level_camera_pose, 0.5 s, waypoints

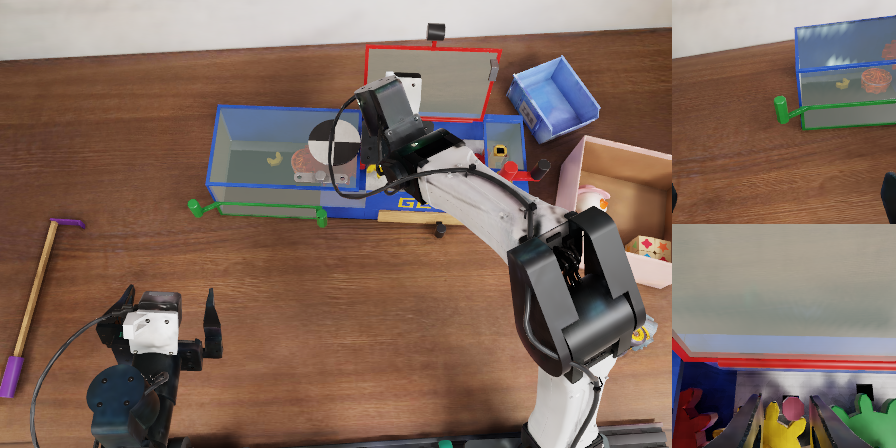R 79 771 466, 1 75 67, 100 2 -3, 24. L -227 715 185, -2 29 96, 99 13 -2, 99. Camera 885, -1 93 37, 100 1 0
R520693367501575567600502497024 L443679296498529596599513498099

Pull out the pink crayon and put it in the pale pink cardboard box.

R521695368504575567600499495024
